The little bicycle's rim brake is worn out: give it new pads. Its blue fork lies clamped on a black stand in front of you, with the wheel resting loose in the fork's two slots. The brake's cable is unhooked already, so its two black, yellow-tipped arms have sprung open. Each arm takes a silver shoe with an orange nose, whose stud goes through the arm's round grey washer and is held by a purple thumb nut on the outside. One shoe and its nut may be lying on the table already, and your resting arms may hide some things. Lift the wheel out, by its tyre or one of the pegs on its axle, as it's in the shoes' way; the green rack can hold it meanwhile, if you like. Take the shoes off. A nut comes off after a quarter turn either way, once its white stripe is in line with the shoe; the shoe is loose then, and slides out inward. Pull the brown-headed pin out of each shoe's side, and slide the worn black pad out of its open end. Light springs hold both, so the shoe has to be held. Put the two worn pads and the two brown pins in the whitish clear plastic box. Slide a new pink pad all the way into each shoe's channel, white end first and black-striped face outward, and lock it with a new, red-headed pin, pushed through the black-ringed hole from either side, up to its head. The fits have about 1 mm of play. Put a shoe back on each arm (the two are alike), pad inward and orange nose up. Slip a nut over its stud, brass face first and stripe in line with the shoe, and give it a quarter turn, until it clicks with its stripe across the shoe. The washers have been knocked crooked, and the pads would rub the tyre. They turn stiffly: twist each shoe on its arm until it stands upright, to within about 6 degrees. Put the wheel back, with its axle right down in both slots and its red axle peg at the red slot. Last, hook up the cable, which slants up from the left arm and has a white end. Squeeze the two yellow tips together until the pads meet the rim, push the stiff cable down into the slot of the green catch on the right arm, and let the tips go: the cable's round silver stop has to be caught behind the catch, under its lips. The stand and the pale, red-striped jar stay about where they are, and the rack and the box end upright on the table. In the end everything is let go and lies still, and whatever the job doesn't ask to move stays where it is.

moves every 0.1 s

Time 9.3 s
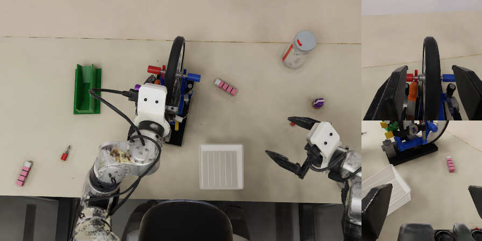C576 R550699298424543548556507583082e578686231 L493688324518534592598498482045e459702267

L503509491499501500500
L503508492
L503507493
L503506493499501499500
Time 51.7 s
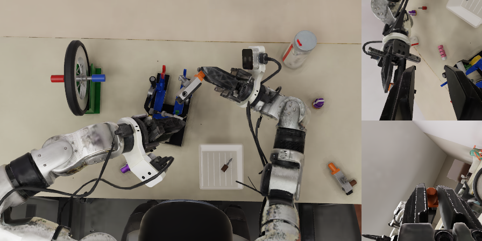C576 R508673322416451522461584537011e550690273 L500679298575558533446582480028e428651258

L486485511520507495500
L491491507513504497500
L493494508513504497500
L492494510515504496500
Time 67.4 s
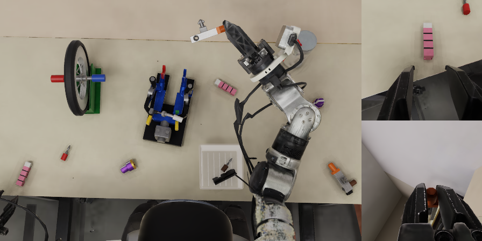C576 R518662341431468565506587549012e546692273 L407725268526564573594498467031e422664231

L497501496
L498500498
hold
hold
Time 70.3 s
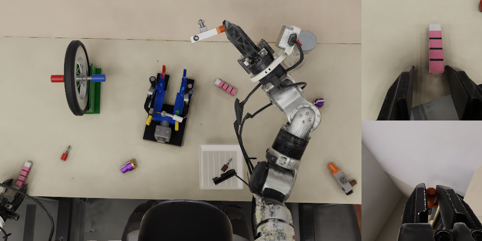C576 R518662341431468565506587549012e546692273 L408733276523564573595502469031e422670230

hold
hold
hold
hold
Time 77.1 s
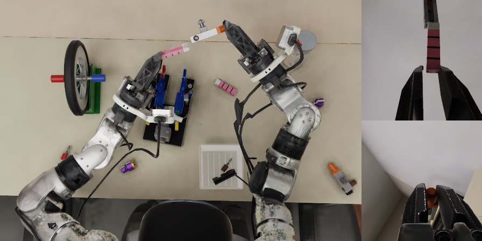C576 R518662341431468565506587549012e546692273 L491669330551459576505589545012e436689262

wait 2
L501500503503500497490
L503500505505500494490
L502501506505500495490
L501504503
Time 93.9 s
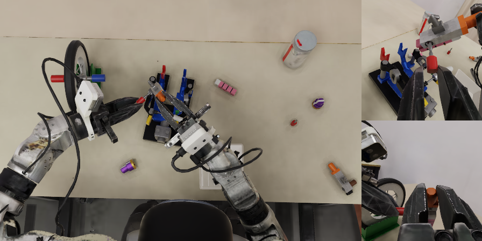C576 R490675311432475569573474563012e545708248 L481690312586525545551465422010e423670250

L501503500
L500503500
L500503500
hold
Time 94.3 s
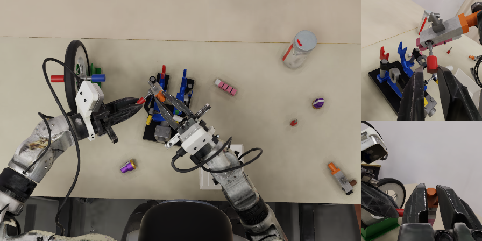C576 R490675311432475569573474563012e545708248 L481690312586526545551465422010e423670250

hold
hold
hold
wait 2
L502499501
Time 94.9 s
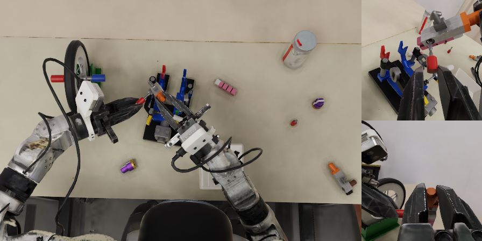C576 R490675311432475569573474563012e545708248 L481690312586526545551465422010e424670250

L503499502
L504499503
L504499504
L505499505
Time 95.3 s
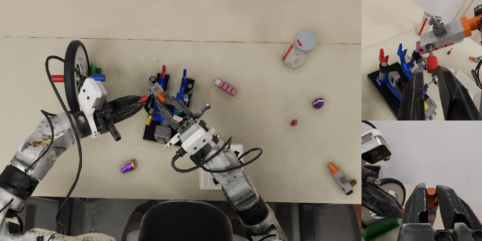C576 R490675311432475569573474563012e545708248 L482690313586526545551465422010e424671252

L506499505
L506499505
L505499505
L505499505
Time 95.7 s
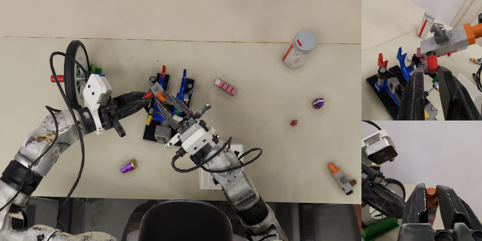C576 R490675311432475569574474563012e545708248 L485689315586526545551465422010e425672254

L506498505
L504499503
L502500501
hold
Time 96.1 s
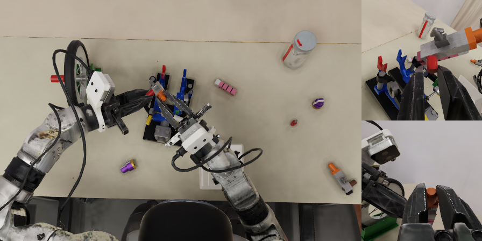C576 R490675312433475570574474562012e545708248 L486689316586526545551465422010e425673255

hold
L501499500501500499516
L501499500501500499516
L500499500501500499512
hold
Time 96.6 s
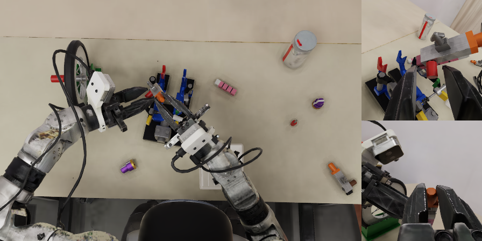C576 R490675311431475568573474564012e545708248 L486689316586525545551465422025e426673255

hold
hold
hold
L490505491499501502500
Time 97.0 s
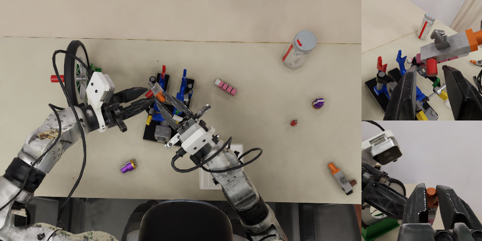C576 R490675311432475569573474563012e545708248 L485690315586526545551465422025e425673254

L480511481498502504500
L485507484499502503500
L490508484499504507500
L491517480496506512500
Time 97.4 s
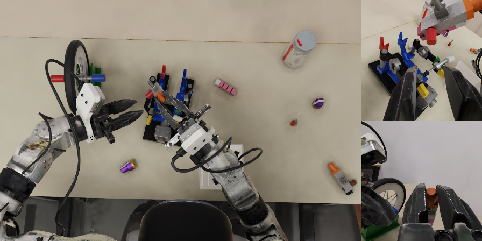C576 R490675311432475569573474563012e546708248 L479694309585534541552466422025e423668250

R500501503495496497490 L486527474493508517500
R500502507489492494490 L487528474492509517500
R501503509485490492490 L486530473491508518500
R502504509483490492490 L485533472490508519500
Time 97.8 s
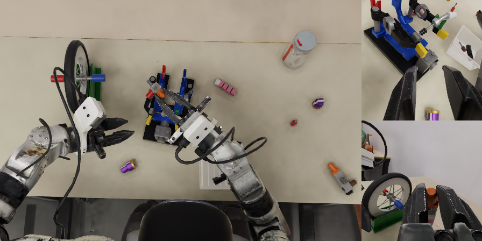C576 R489675313425488564565477572012e547706254 L474703301579554530550471419025e423662247

R502506509483490491490 L485533472489508519500
R502506509483490491490 L485533472489508519500
R503507510482491491490 L483533471489507519500
R504507511481491491490 L482533471490507519500
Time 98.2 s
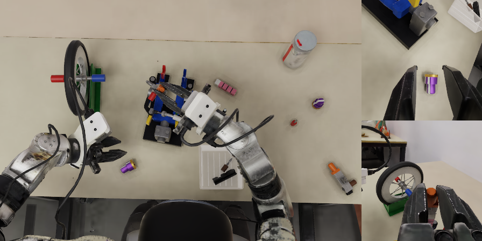C576 R489676316416507555553486583012e548700264 L469713292567572516548473417025e423660247

R504506510483491492490 L483531473491507518500
R504506509485493493490 L484528476491506517500
R504505508487494495490 L487524479492505514500
R503502505492497497490 L491516486494502509500
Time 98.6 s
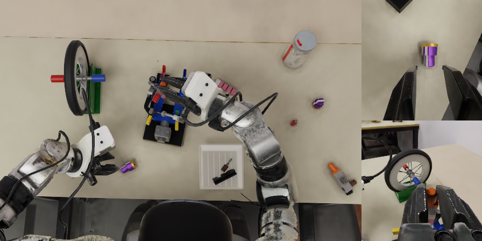C576 R490678318413522545545496589012e549693271 L465721285554584505546475415025e423661247

R504502507491496496490 L494509492497501505500
R503501508488493494490 L497504496
R503504510485492493490 L498503497
R503508508485492493490 L498503497
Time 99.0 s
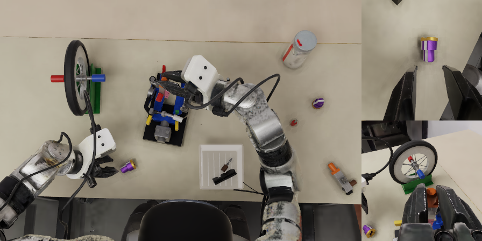C576 R490680320412534534537505593012e549687275 L464722284552585504546475415025e423661247

R503508506488494495490 L497503497
R503506505493497497490 L498503497
R502505503497499500490 L498502498
R502503503
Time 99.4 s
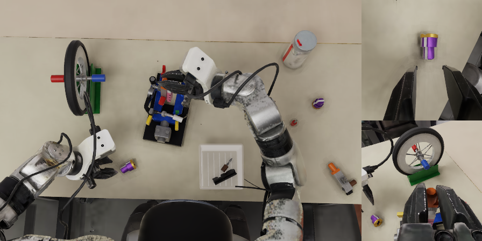C576 R490683321412540526533512594012e549684277 L464723283552586503547475415025e423661247

R503503503
R503502503
R502500503
R502497504
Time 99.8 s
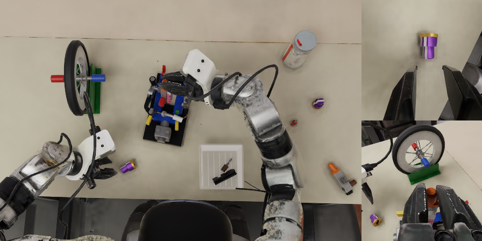C576 R490685321412539526533512594012e550685276 L464723283552586503547475415025e423661247

R503497504
R503497503
R502496503
R502496503
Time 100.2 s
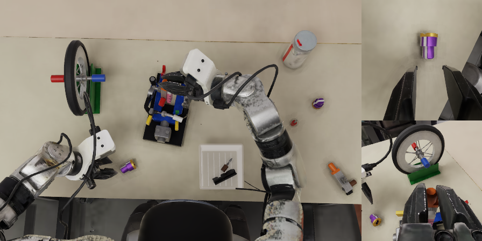C576 R490685321412539526533512594012e550685276 L464723283552586503547475415025e423661247

R502497503
R502497501
R501498501
hold
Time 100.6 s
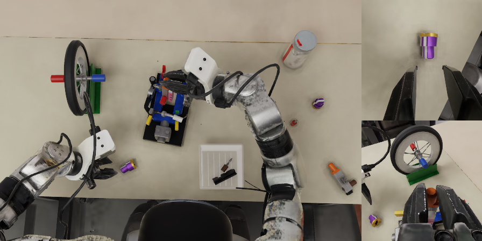C576 R491685322412539527534512593012e550685277 L464723283552586503547475415025e423661247

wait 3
R500501500 L502502500
R500502500500499499490 L503505501
R500503500 L503506501
R500506500 L504506501
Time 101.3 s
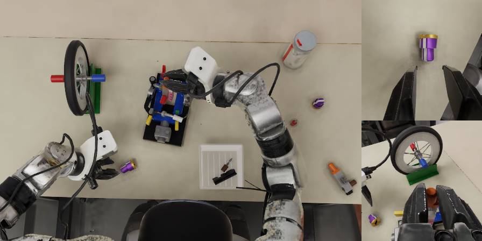C576 R491684322412539526533512594012e550684277 L465724283552586503546475415025e423663248

R499509499 L504507501
R500510499 L504506501
R500512499 L503507501
R499511499 L503506501
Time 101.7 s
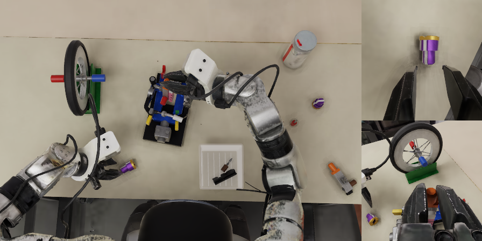C576 R491687322412539527533511594012e550685276 L466727283552586503546475415025e423665248

R499511499 L504506501
R499511498 L504506501
R499512498 L504507502501500499500
R499511499 L503506502
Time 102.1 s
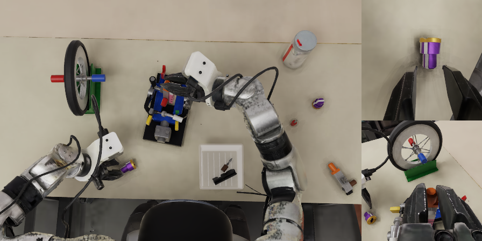C576 R491689322412539527534511594012e550687275 L467729283552586503547475415025e423668249

R499511499 L504506502
R499512498 L505506501
R499512498 L505506501
R498511498 L502504501
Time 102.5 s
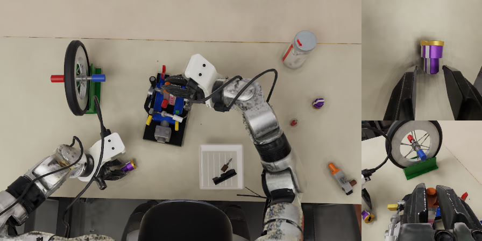C576 R491692322412539527534511594012e550688274 L468731283552585503546475415025e423670249

R498511498 L501502501
R498511498 L501500501
R499511498 L502500500
R499512498 L502500500
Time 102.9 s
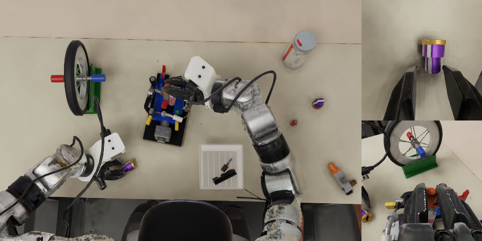C576 R491694322412539527534511593012e550689273 L468731283552585503547475415025e423670249

R499512498 L502500500
R498511498 L502499500
R498511498
R498511497
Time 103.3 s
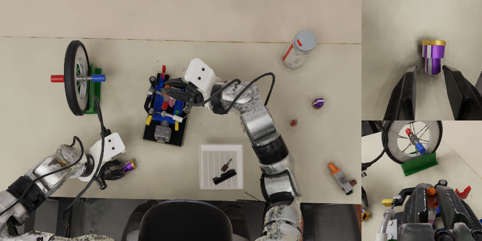C576 R491697322412539527534511593012e550690272 L468731284552585504547475415025e423670249

R499509497
R499506497
R499504497
R499504498
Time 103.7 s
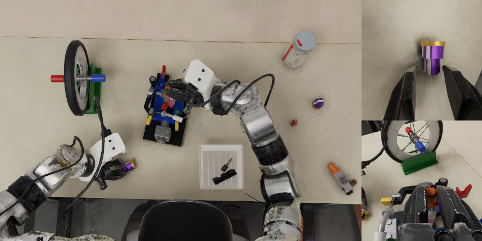C576 R491698322412539527534511594012e550691272 L468731283552585503546475415025e423670249

R499504498
R499503498
R499502498
hold
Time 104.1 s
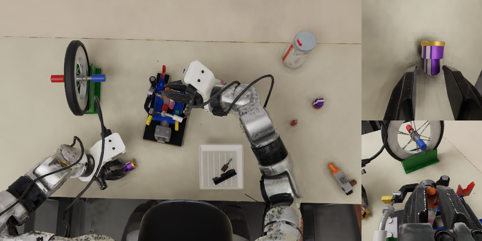C576 R491699322412540526533512594012e550691272 L468731283552585503546475415025e423671249

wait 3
R500500500 L501501500
R500500501 L502501501500500499500
L502501500500500499475
L500501500500500499475
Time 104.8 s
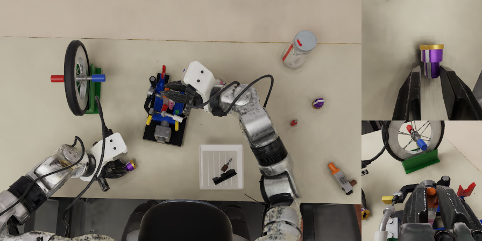C576 R491699321412540526533512594012e550691272 L469731284553585503546475415016e423671249

L499501500500500500485
L499501500500500500485
L498501500500499501485
L499487503501501501490
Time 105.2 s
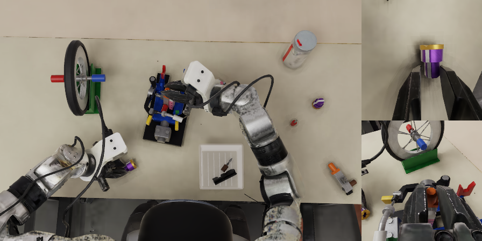C576 R491699322412540526533512593012e550691272 L469731284553585504546475415016e423670249

R498498501 L499472506502503501490
R498498501 L502472505502503500490
R498499501 L504474513505507500490
R498500501 L503474521509512501490
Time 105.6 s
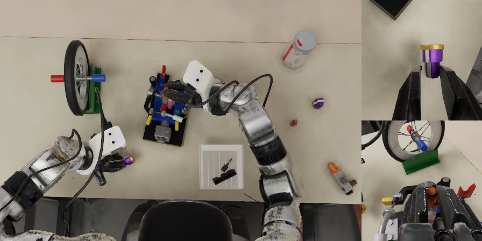C576 R490699322412539526533512594012e550691272 L470722287553585504540480411016e423666251

R498500501 L500479522509511502490
L497481523509511504490
R499500502 L498478525510512504490
L497482521509510504490
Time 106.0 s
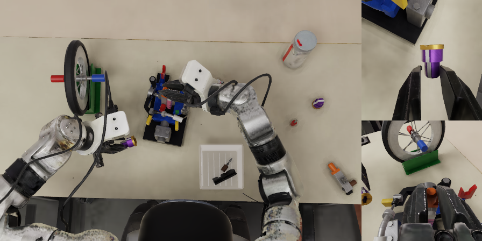C576 R490699322412539526533512594012e550691272 L470713296551586507526493404016e425666255

L497482522509510504490
R499500501 L499478526511513503490
L498481523510511503490
L496482523510511504490
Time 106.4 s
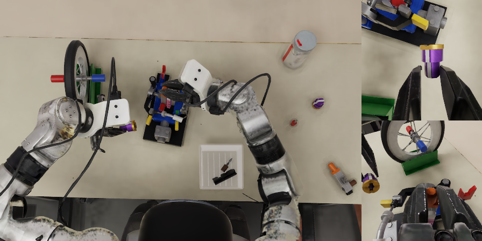C576 R490699322412540526533512594012e549691272 L471707304550586509512504401016e427666260

L498478528511513504490
L499482524509510503490
L497488524510511503490
L497488528512513504490
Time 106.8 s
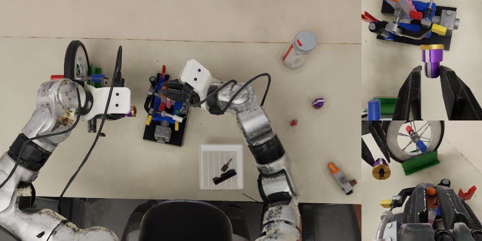C576 R489699322412540526533512594012e549691272 L471701312549586511496515401016e430667265

R499500500 L499494536515517504490
R498500500 L498504536515516505490
R498500500 L497507524510511504490
R498500501 L496508517508508503490
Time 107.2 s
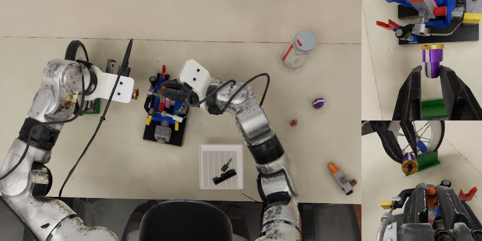C576 R489699322412540526533512594012e549691272 L471703322548586515479528406016e435670271

L498510514507507501490
L501511514507506501490
R499499500 L500509512506505501490
L500507510505504501490
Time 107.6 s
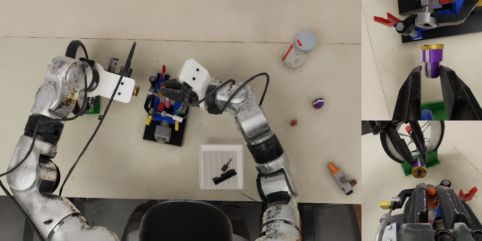C576 R489699322412540526533512593012e549691273 L471708325548586516472533410016e437672274

R498499500 L500505509504503500490
L501503508504503500490e504496505
L502502508504503500490e504495505
L503502507503503499490
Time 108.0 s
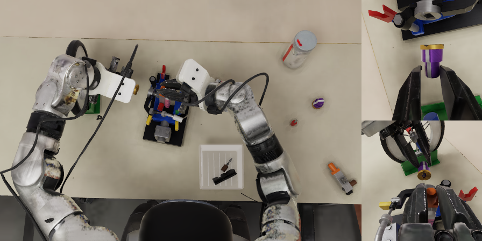C576 R489699323412540526533512593012e548691273 L471711327547586518468535412016e439672275

L502500505502502499490
R498499501 L503497504
R497500501 L503494503
R498500501 L504494503
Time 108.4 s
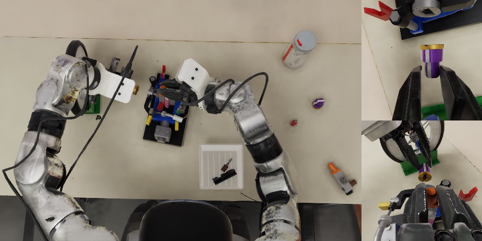C576 R488700323412540526534512593012e548691273 L470712328547586517467535412016e440672276

L504494503
L504494503
L503495502
L502497501
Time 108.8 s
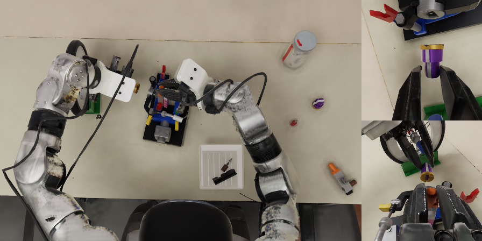C576 R488700323412540526533512593012e548691273 L471711328548586518467537413016e440672276

L501498501
hold
hold
hold
hold
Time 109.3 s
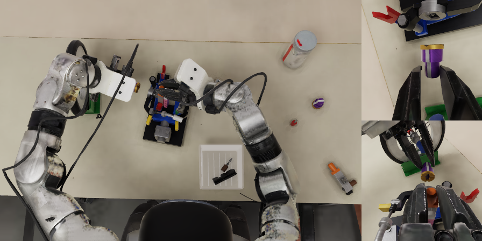C576 R488700323412540526533512593012e548691273 L471711329548586518467537413016e440672276

R500500500501501502490 L502500500
R499500500501501503490 L504499499501501501490
R497500501501501503490 L505499498
R496500501 L506499498501502502490
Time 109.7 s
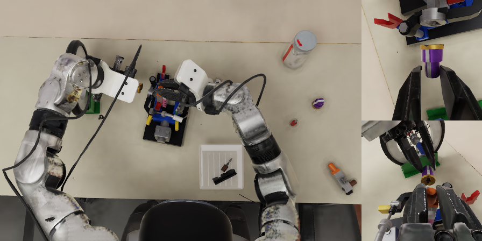C576 R487700323412538527534512593012e548692272 L473710328548586518466538414016e440672276

R495500502 L504499498501502502490
R495500502 L503500498501502502490
R495500502
R495500502
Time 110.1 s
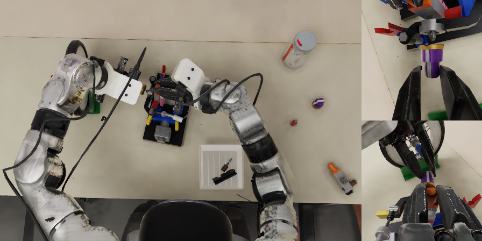C576 R486700324411537527534512593012e546692273 L475710327548586518464538415016e440672276

R496500501 L497500501
R497500500 L497500501
R498500499 L498500501
hold
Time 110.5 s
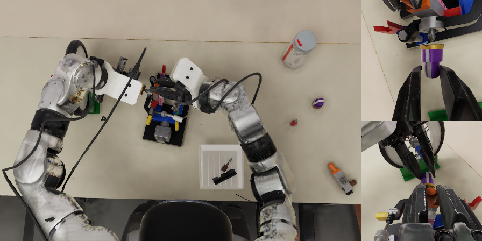C576 R485700324411537527534512593012e546691273 L474710328547586518463538415016e440672276

hold
R498499499
hold
hold
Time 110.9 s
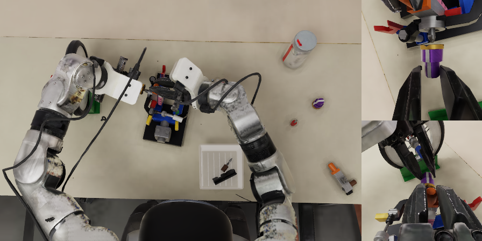C576 R485700324411537528534512593012e546691273 L474710328547586518463538415016e440672276

hold
R499500500 L502501499
R498501501 L504501498
R498501501 L507501497500499500490
L508502496
